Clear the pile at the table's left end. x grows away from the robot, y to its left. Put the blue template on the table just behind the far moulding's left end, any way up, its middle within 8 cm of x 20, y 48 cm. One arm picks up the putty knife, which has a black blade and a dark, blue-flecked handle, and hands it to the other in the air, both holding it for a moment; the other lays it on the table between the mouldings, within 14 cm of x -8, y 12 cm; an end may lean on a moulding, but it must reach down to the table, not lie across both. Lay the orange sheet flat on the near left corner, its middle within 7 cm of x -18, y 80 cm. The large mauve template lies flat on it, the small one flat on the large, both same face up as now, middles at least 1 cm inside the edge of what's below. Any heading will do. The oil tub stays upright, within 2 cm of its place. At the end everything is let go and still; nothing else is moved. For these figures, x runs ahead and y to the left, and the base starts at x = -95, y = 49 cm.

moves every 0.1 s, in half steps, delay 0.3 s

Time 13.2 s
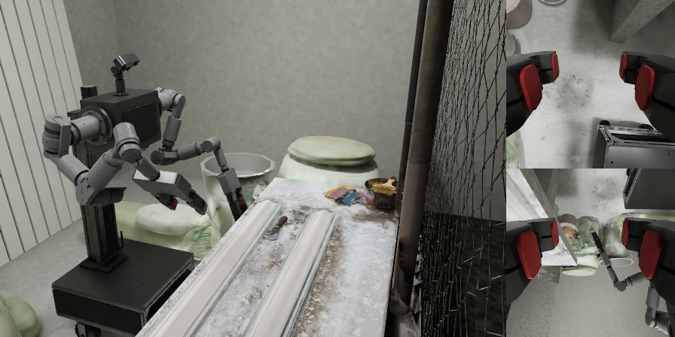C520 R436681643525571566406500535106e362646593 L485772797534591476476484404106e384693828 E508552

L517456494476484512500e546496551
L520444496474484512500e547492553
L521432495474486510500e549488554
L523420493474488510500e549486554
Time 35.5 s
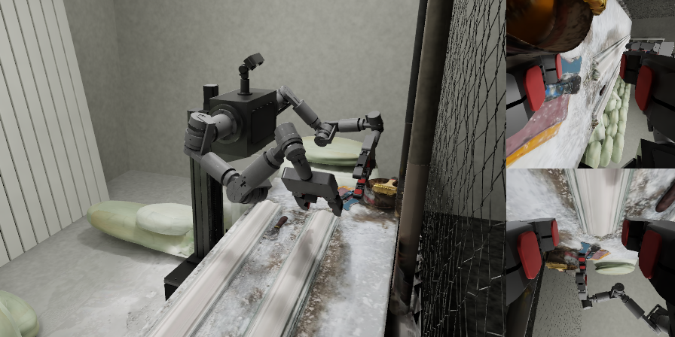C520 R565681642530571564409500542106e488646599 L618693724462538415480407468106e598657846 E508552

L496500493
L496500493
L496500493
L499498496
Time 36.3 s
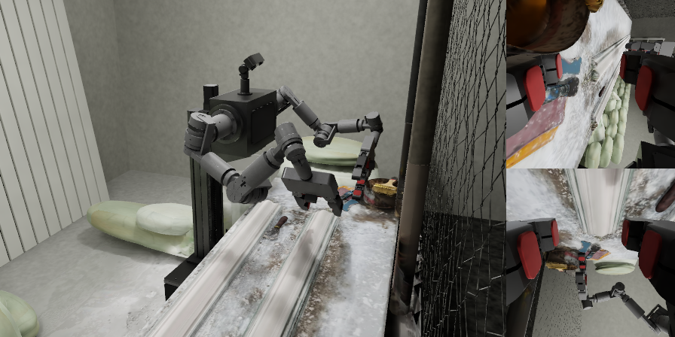C520 R565681642530571564409500542106e488646599 L616693721462538415480407468106e598658845 E508552

L496500495
L496500493
L498500492
hold
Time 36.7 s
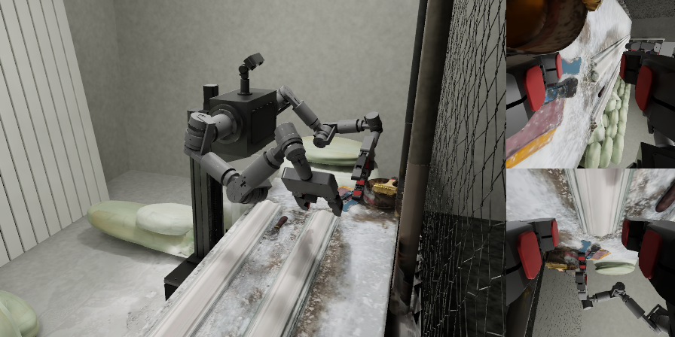C520 R565681642530571564409500542106e488646599 L615693719462538415480407468106e597658844 E508552

hold
hold
hold
L498488501
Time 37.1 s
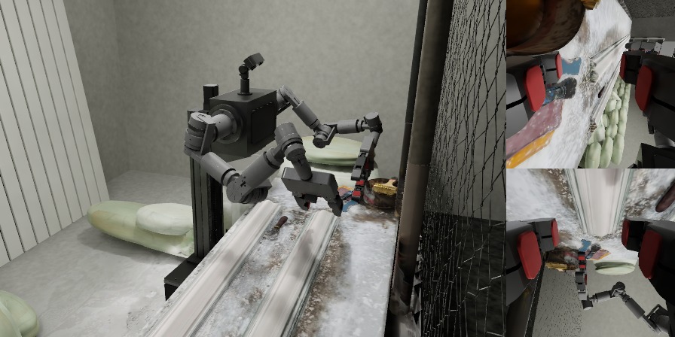C520 R565681642530571564409500542106e488646599 L615693718462538415480408468106e597658844 E508552

L498474501
L491456513
L485444526499500498500
L482444537494504487500
L480450544492506480500
L481452546490506474500
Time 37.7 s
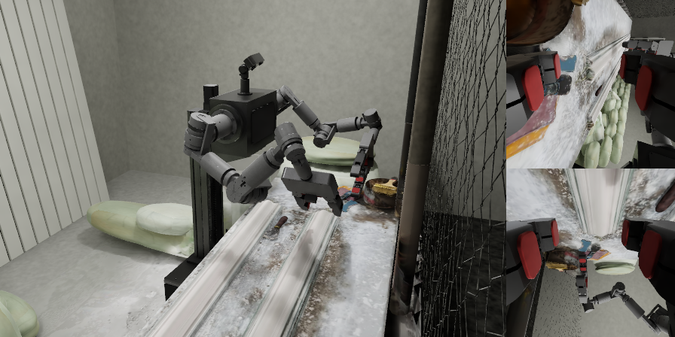C520 R565681642530571564409500542106e488646599 L613685720462538416479408468106e597658847 E508552

L481456548487506471500
L481458548486508469500
L479458548489508470500
L490474528493504483500
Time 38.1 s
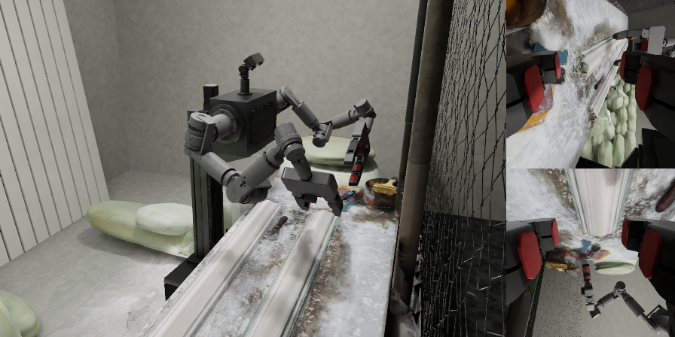C520 R565681642530571564409500542106e488646599 L609675730466538414461411476106e594660856 E508552

L496494508
hold
hold
hold
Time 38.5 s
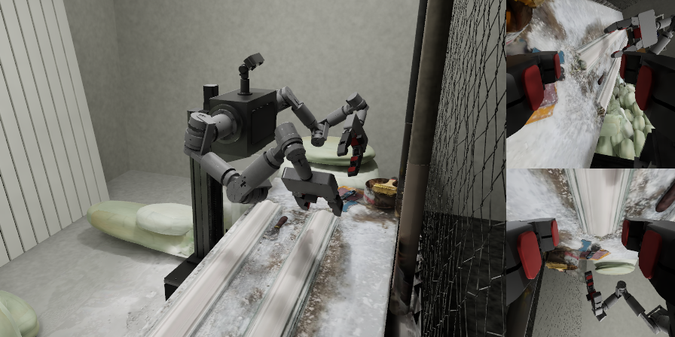C520 R565681642530571564409500542106e488646599 L607669736468538413449416483106e592661862 E508552

L501498502499500498500e501498502
L499500503499502496500e501496504
L496506501498506492500e502496506
L495508504496508489500e500494508
L495510504494508487500e499496511
L495512506491510484500e498494513
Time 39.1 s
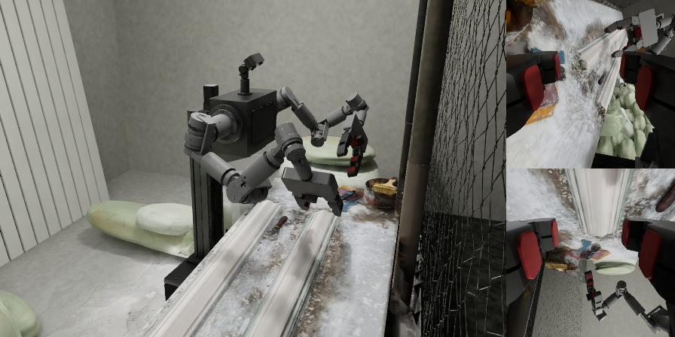C520 R565681642530571564409500542106e488646599 L606670736467538414446417484106e591661863 E508552

L494516506490512482500e498492515
L494518506490514480500e501490516
L494518508489514476500e500490519
L495520510488514474500e498490520
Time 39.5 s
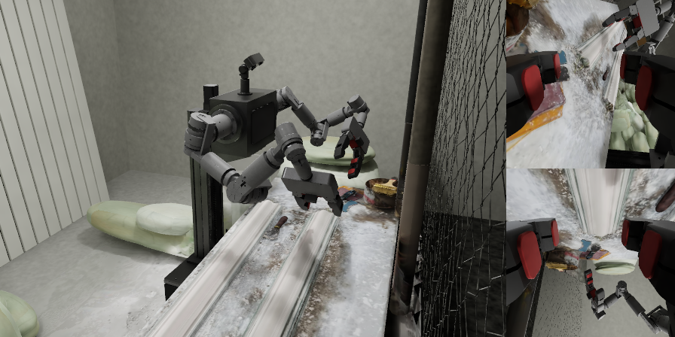C520 R565681642530571564409500542106e488646599 L605673737465537414436424493106e591659865 E508552

L497522511486514475500e498488521
L500524513486514475500e498488521
L502524512485512473500e498488521
L502524514485512471500e496488522
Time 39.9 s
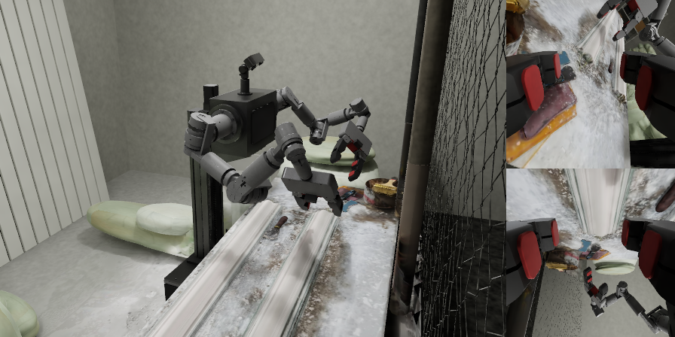C520 R565681642530571564409500542106e488646599 L604677739462536415423436508106e591657869 E508552

L505526515485512473500e498486521
L507528515485510473500e498486520
L509528514485508473500e496486522
L511528515487508473500e498486520
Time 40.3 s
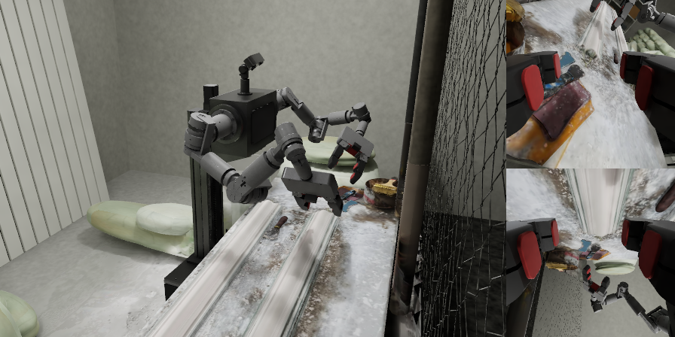C520 R565681642530571564409500542106e488646599 L605683742461534415413455521106e591655873 E508552

L514528517487508473500e499486517
L514528517488506474500e499486517
L514528517490506476500e497486518
L514526517493504477500e498488515
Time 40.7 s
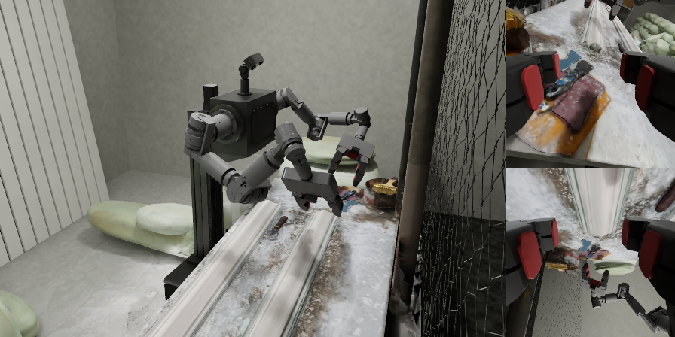C520 R565681642530571564409500542106e488646599 L607689745462533414408476531106e591652877 E508552

L514522517494504479500e496490514
L513520515492504481500e497490511
L512518511493502483500e499490511
L509514510496502487500e497492509
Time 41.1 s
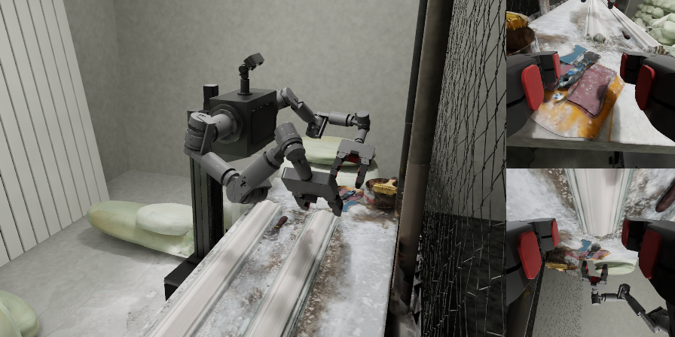C520 R565681642530571564409500542106e488646599 L609695748465534413407494535106e590650880 E508552

L507510508497502490500e499494504
L504504505e499496504
Le499498503
hold
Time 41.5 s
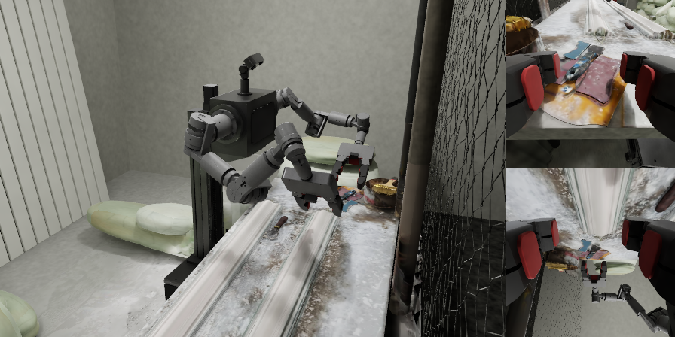C520 R565681642530571564409500542106e488646599 L611698750466534412407504537106e590649881 E508552

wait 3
L502500493500500500474
L504500486500500500474
L504502478
L502504474499504498486
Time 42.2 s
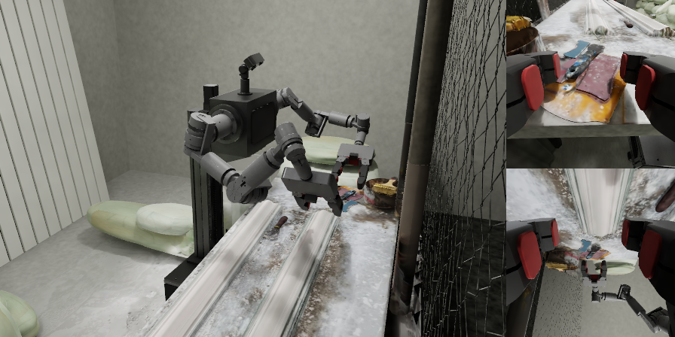C520 R565681642530571564409500542106e488646599 L612699750467534412407504537063e591649881 E508552

L501504477500504500492
L503502476500504500509
L502504474502504499487
L503502476501504497516
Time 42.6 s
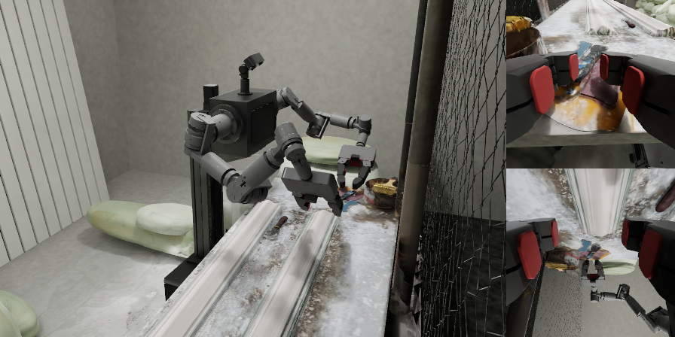C520 R565681642530571564409500542106e488646599 L613699746465534413408505538073e593650877 E508552

L500506479
L497514478
L497516476500500500508
L498510486
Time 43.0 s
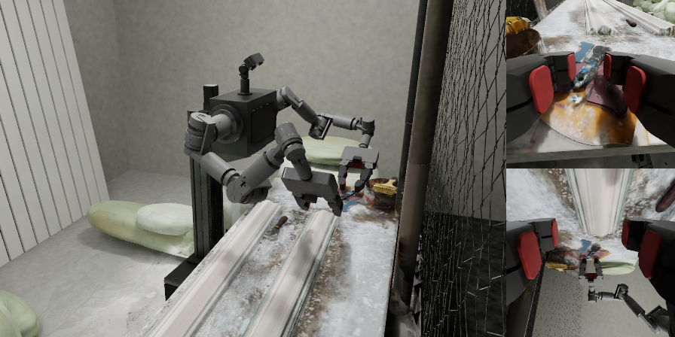C520 R565681642530571564409500542106e488646599 L613700741464535414409505541054e595650871 E508552

L500506494500500500506
L499506496
L499506496
L499506496500500500507
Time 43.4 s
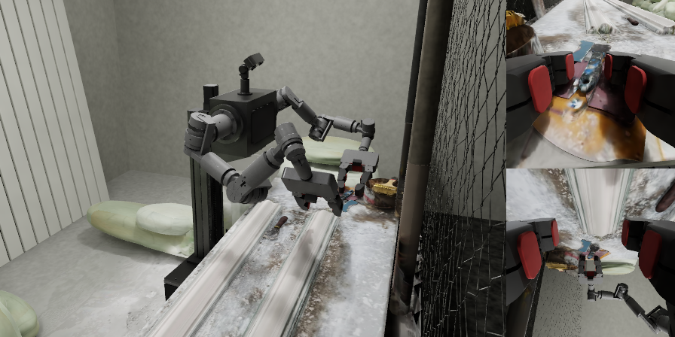C520 R565681642530571564409500542106e488646599 L612703738463535414409505541061e596652869 E508552

L497504499500500500460
L500500500500500500460
L500500500500500500474
hold
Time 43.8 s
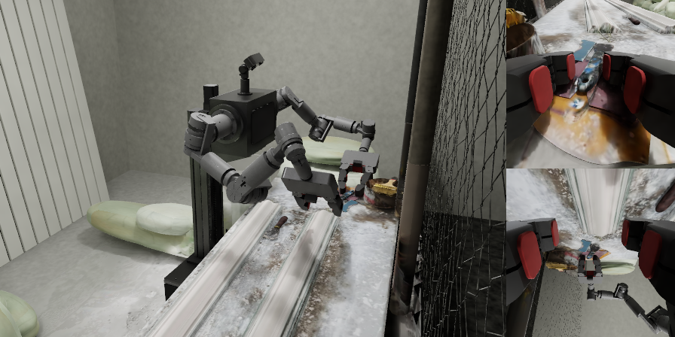C520 R565681642530571564409500542106e488646599 L612704737463535414409505541022e596652868 E508552

hold
hold
L499476503
L495452506
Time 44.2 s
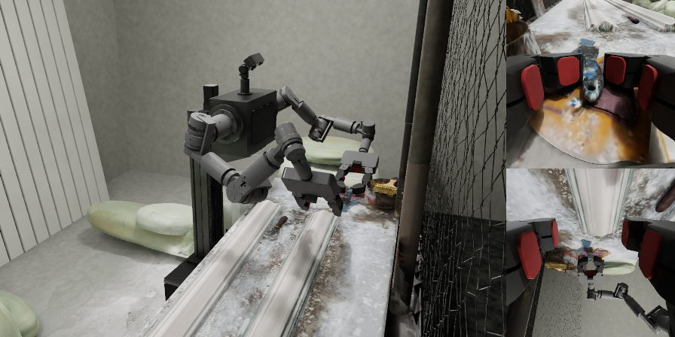C520 R565681642530571564409500542106e488646599 L612704737463535414409505541003e596652869 E508552

L496444508
L498444507
L496442508
L496442508
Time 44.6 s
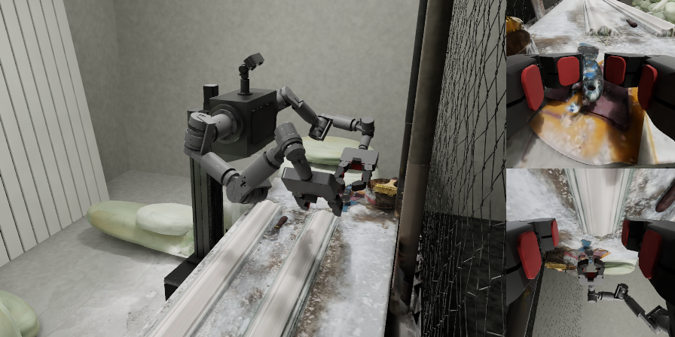C520 R565681642530571564409500542106e488646599 L611698738463535414409505541003e596650871 E508552

L497466505
L500490500
hold
hold
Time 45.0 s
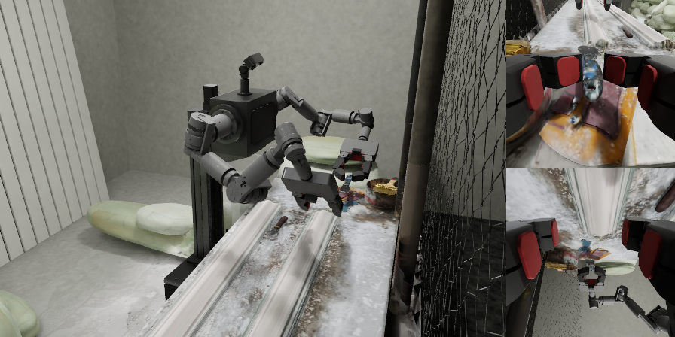C520 R565681642530571564409500542106e488646599 L611687739464535414409505541003e596646875 E508552

hold
L488502495500502500498e499506496
L459506477503506501498e495526485
L427508453503510503498e489548470
L412504437503510501498e481564458
L418494431e473574452
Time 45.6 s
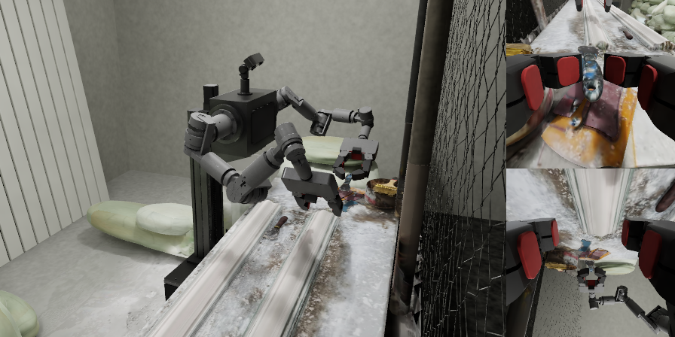C520 R565681642530571564409500542106e488646599 L608688737462536415409504542003e595649873 E508552

L439482431499498498498e466574452
L462472437497492499498e463564455
L480466450496490499498e468550464
L492476469496492499498e478532477
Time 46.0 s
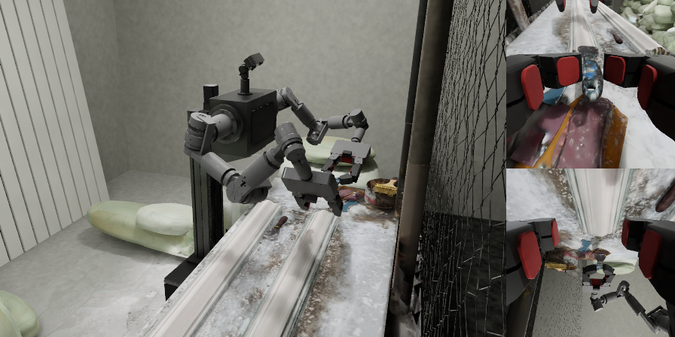C520 R565681642530571564409500542106e488646599 L591687724459536417411503545003e591661865 E508552

L500490487e489512491
hold
hold
hold
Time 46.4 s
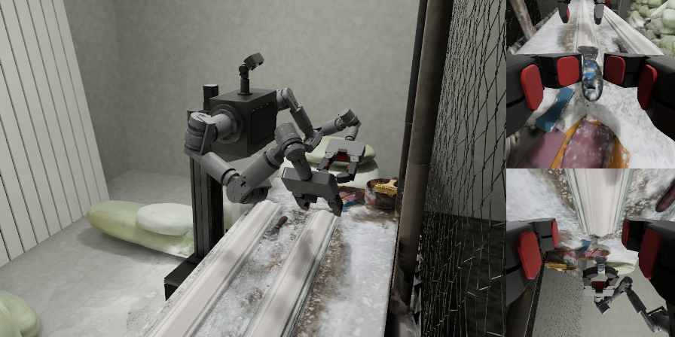C520 R565681642530571564409500542106e488646599 L589682716463535414409505541003e586669860 E508552

hold
R520504530e514500512
R561514611499496503500e547504542
R594522709497490505500e577506579
R592516779500484500500e589506604
R557504782503482497500e575508604
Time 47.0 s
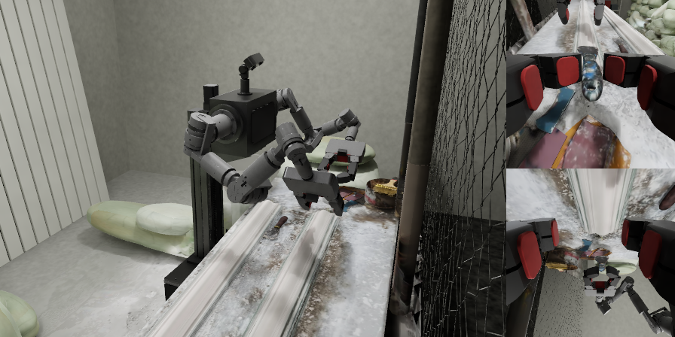C520 R573683657529572563409499542106e494648607 L589682716463534414409505541003e586669859 E508552

R521496701503486497500e547504575
R503496585501494497500e518500532
R501500516
hold
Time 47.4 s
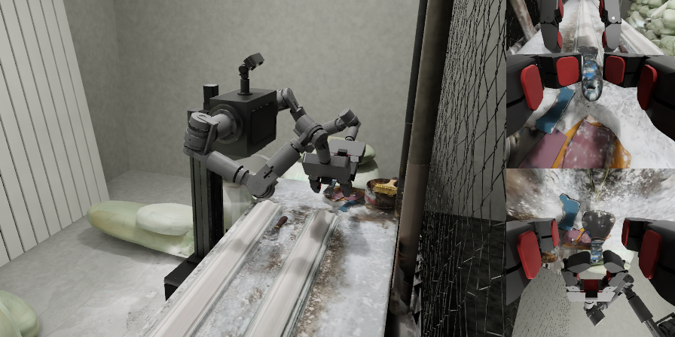C520 R584684704522570567405500531106e505649619 L589682717463534414409505540003e586669859 E508552

hold
hold
R500498500500500500460
R500498500500500500460
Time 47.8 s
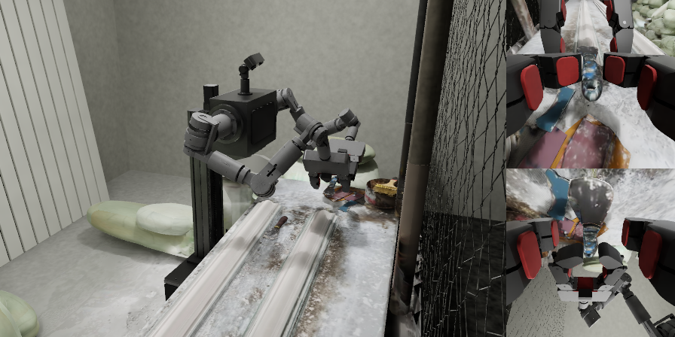C520 R584684706522570567405500531106e507649623 L589682717463534414409505540003e586669860 E508552

R500498500500500500460
R500500500500500500460
R500500500500500500478
hold
R500498500500500500490
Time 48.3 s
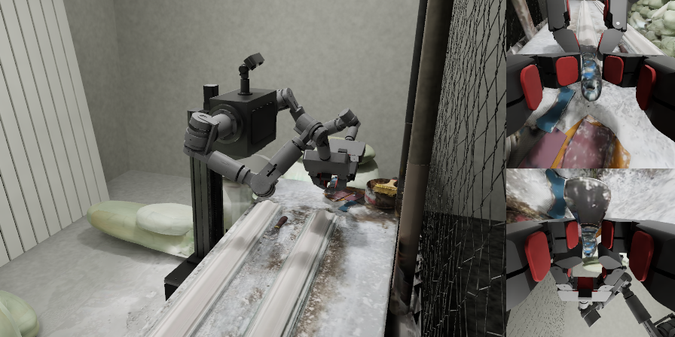C520 R584684706522570568405501531011e507649623 L588681716463533413409504540003e586669859 E508552

hold
hold
hold
hold
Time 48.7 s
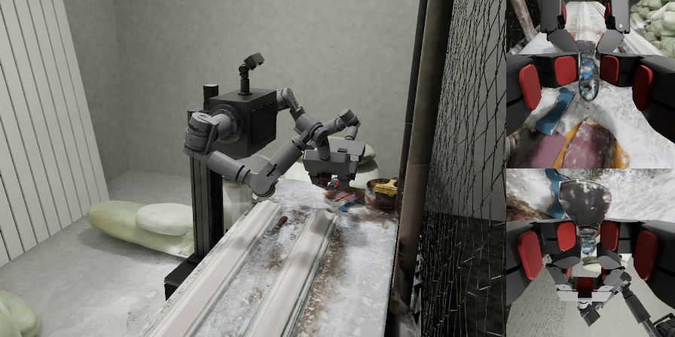C520 R584684706522570568405501531014e507649623 L588681716463533413409504540003e586669859 E508552

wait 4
R501500502
R502500506
R502500508
R502500506
R502500506e507504517
R502498508e508504520
R504498507
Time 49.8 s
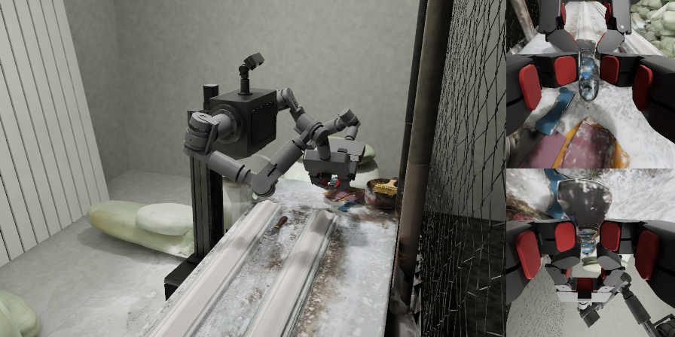C520 R584684707522570567405501531006e507649624 L588681716463534413409504540003e586669859 E508552

R502498506
R501498504
hold
hold
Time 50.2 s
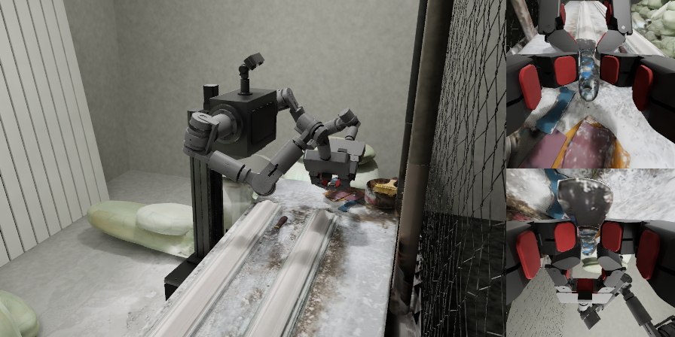C520 R585685708522571567405501531003e508650626 L589682716463534413409505540003e586669859 E508552

hold
R500500500501500502540
R500502500501500502540
R500502500500500500521
hold
R500500500500500500466
R500500500500500500477
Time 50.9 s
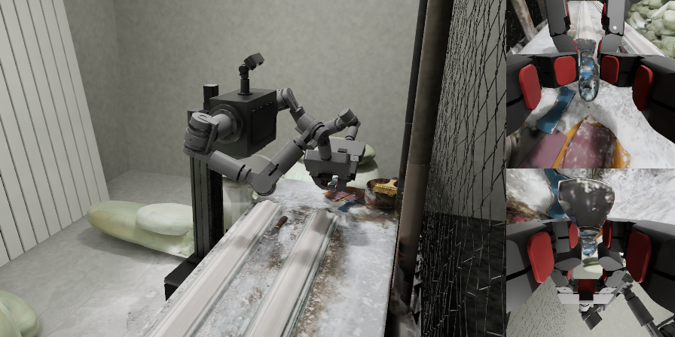C520 R585685708522571567405500532034e508650626 L589681716463534413409505540003e586669859 E508552

R500500500500500500483
R500500500500500500495
hold
hold
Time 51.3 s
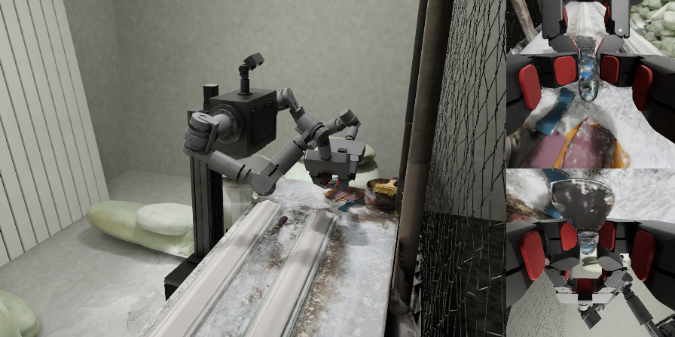C520 R585685709522570568405500531014e508650626 L589681716463533413409505540003e586669859 E508552

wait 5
L501500504502500499540
L502500506502500499540
L504498511500500500540
L504494513500500500540
L507492517500500500540
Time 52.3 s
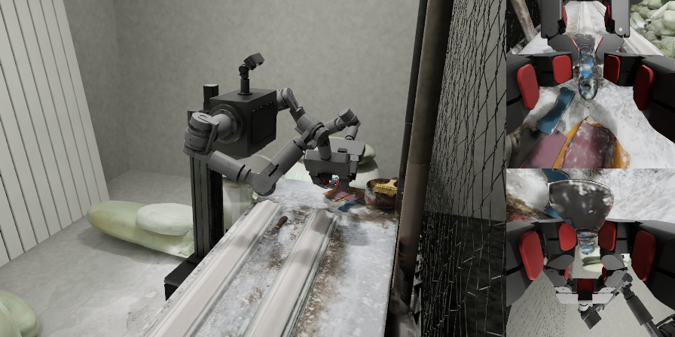C520 R585685709522571567405500531007e508650626 L589682717464535414409505540048e586669860 E508552

L508488520500500500526
R499496496 L508482520500500500511
R498494492 L508480520
R496494493 L508478519
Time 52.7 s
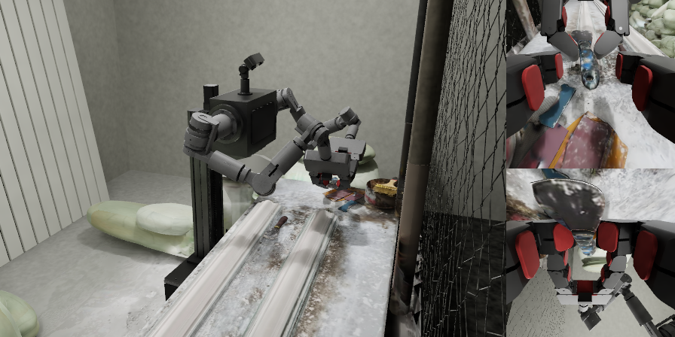C520 R585685709522571567405500531003e508650626 L590680720464535413409505540105e586668862 E508552

R496494493e502500506 L508478519
R498494492e504500507 L508478519
R489476476 L514462533
R480456462 L519446549
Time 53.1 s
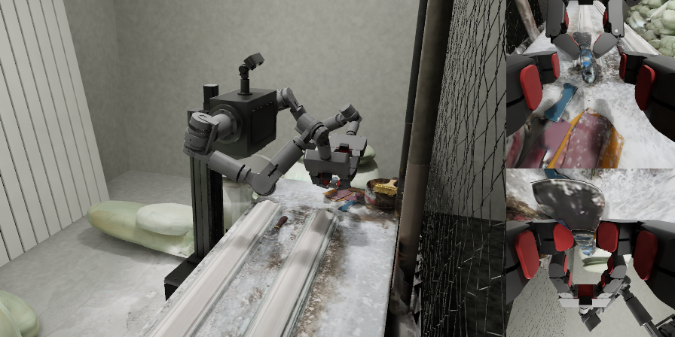C520 R584684706522571567405500532003e508649625 L592676724464535414409505540106e588665864 E508552

R475442451 L524436557
R471436448 L525436561
R481456464 L516458539
R491478484 L505484515
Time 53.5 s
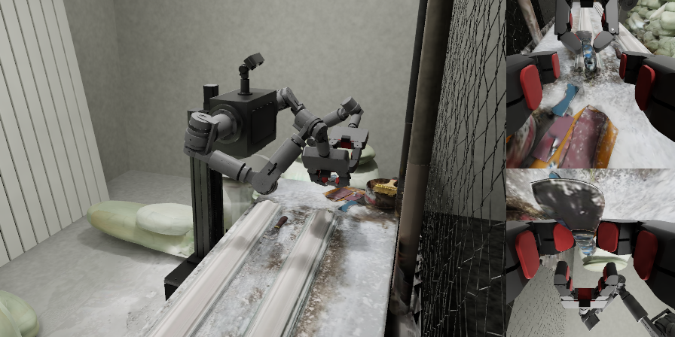C520 R580675699522571567405500532003e509647623 L597665735464535414409505540106e590660869 E508552

R493488492e518508536 L501494504
R496488493e511494522 L501494504
R496490495 L501496504
R496490493 L501496504
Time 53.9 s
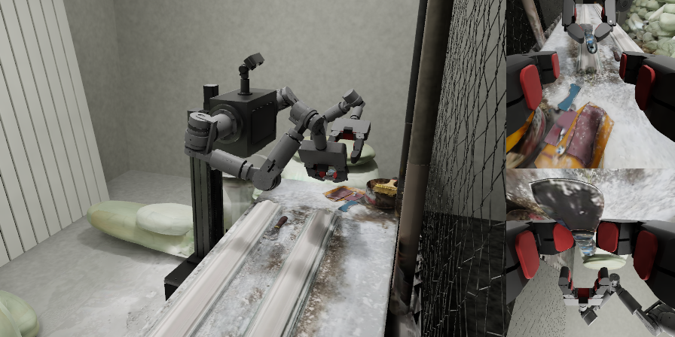C520 R578670694523570567405500532003e510644623 L598661738464535413409505540106e591656871 E508552

R496492493 L501496504
R498492494 L501496502
R499492496 L501496502e498488507
R496492495 L501494502
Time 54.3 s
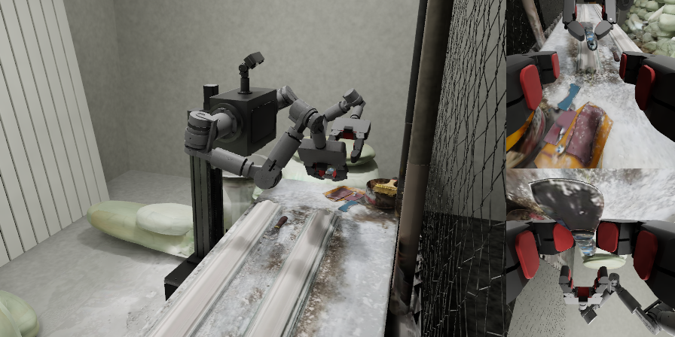C520 R577669693522570568405500532003e510644625 L598661739464535414409505540106e591655871 E508552

R496494495 L501496504
R496492495 L501496502
R499492496 L501496502
R499492496 L501496502
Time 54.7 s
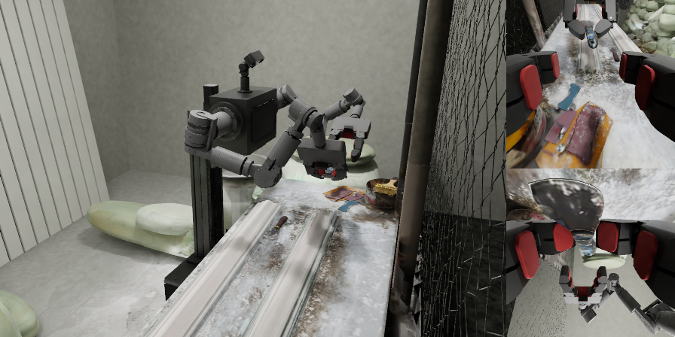C520 R576668692522570567405500532003e510643625 L599660740464535414409505540106e591653872 E508552

R496494495 L501496502
R496492495 L501496502
R498492494 L501496502
R499492496 L501496502
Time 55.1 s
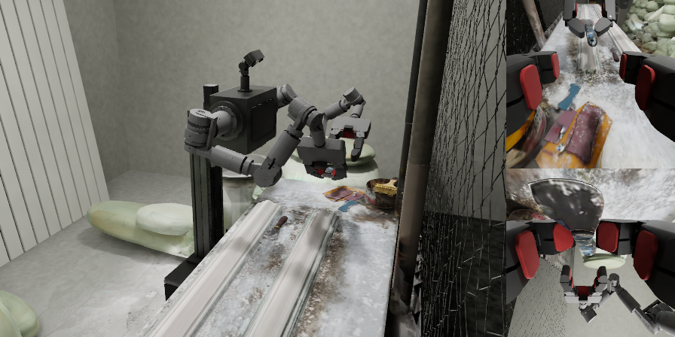C520 R576666691522570567405500532003e510642624 L599660740464535414409505540106e590652872 E508552

R497496499
hold
hold
hold
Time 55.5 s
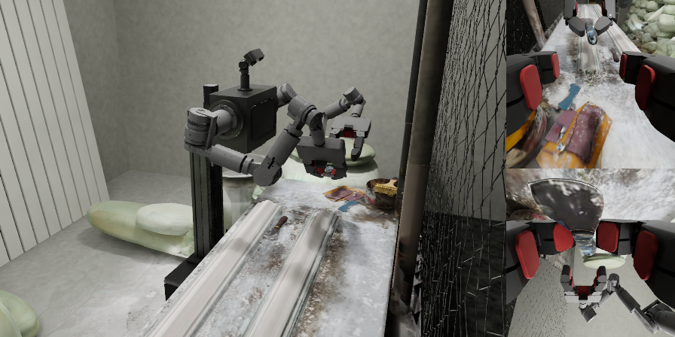C520 R576665691522571567405500532003e510641623 L599659740464535414409505540106e590652872 E508552

R499504490e496500495
R491520459496500501498e487500477
R482540415495500504498e471502453
R468556376493500504498e454502433
R449566348494500506498e435502419
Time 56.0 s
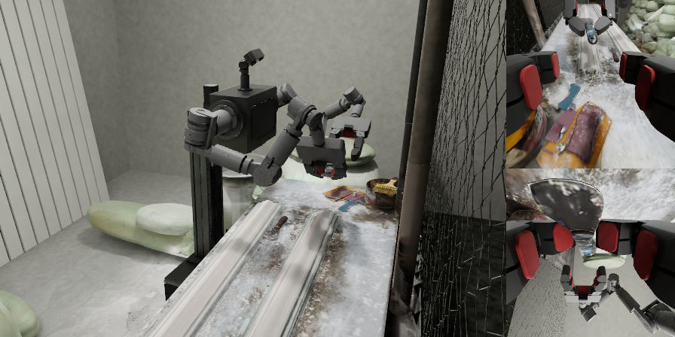C520 R575666687523571567405500532003e507641620 L599659740464535414409505540106e590652872 E508552

R429568329494500508498e420498412
R407564321496502508498e405494410
R388556321e390492415
R372546330501504504498e380488422
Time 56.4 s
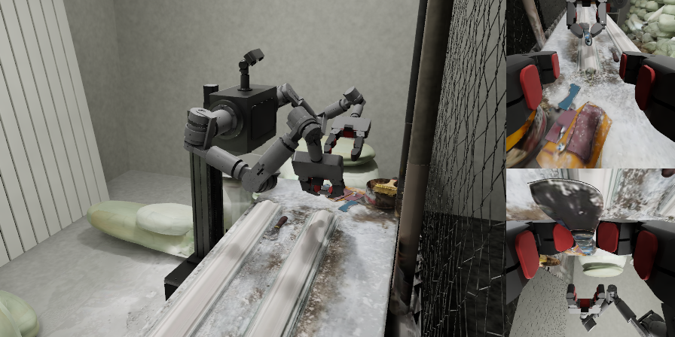C520 R565680657519575563405498531003e495641606 L599659740464535414409505540106e590652872 E508552

R364534343502506501498e377482433
R361520363504508499498e377480446
R368510384505510496498e381476459
R381500407505508494498e393476472
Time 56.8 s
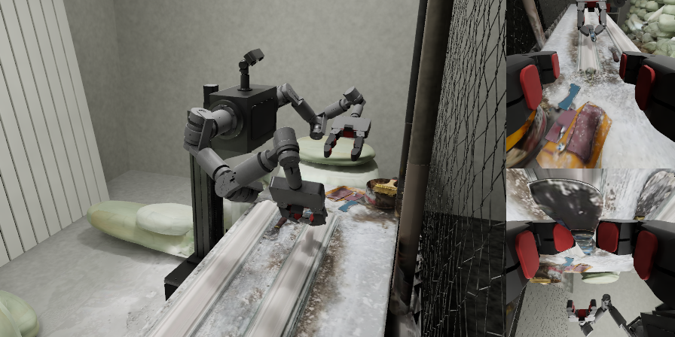C520 R540690622519575563406496533003e473638590 L599659740464535414409505540106e590652872 E508552

R399494429502508493498e411478483
R424492450502506493498e432484492
R456494472e461488495
R482498489e483494499
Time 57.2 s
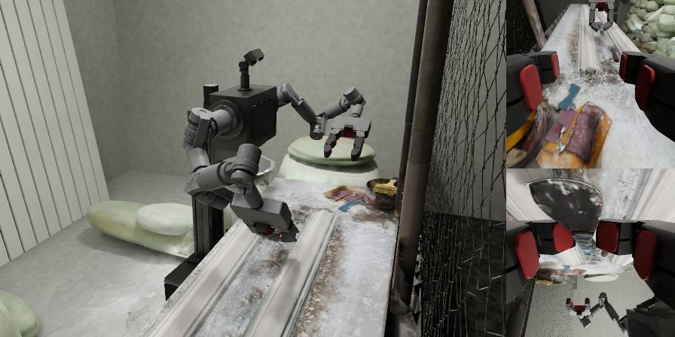C520 R515691602525573564408498539003e452634583 L599659740464535414409505540106e590652872 E508552

hold
hold
hold
hold
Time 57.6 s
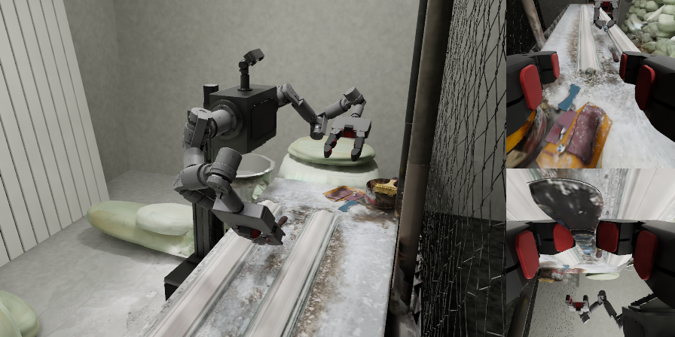C520 R508690598528572564408500540003e445632583 L599659740463535414409505541106e591652872 E508552

R502510499
R506522498
R505526496
R506526498
R504516499
R504516499
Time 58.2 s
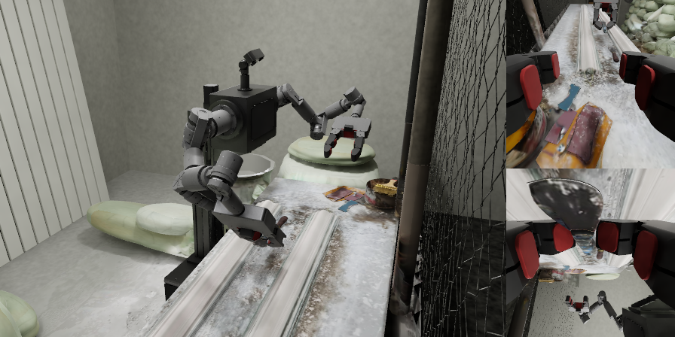C520 R510694598528572564408500540003e445633583 L599659740463535414409505541106e591652872 E508552

R504524499
R506528498
R505528496
R504516499
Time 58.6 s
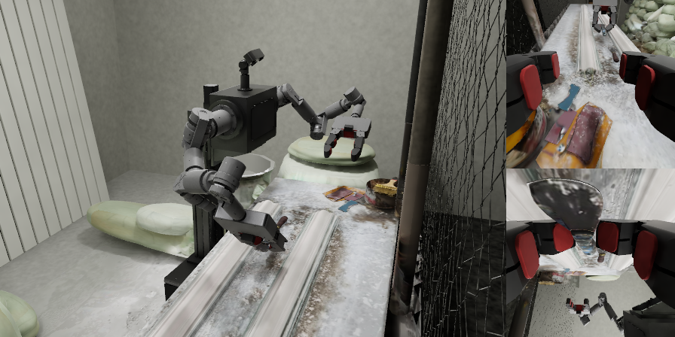C520 R511698597528572564408500540003e446634583 L599659740463535414409505541106e591652872 E508552

R500514500
R500520500
R500516500
R500510500
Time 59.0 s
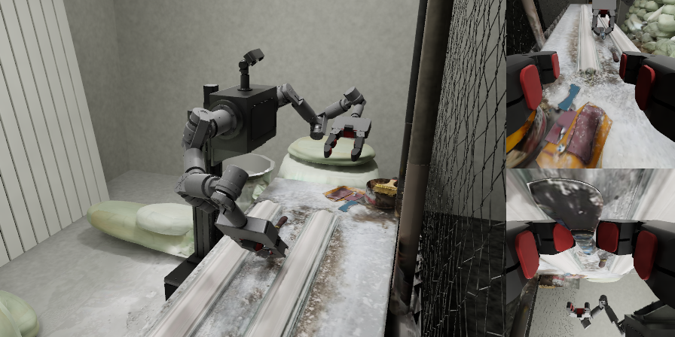C520 R511703597528572564408500540003e447636584 L599659740463535414409505541106e591652872 E508552

R500504500500502500540
R500500500500502500540
R497496499500500500537
R500500500500500500512 B500500500
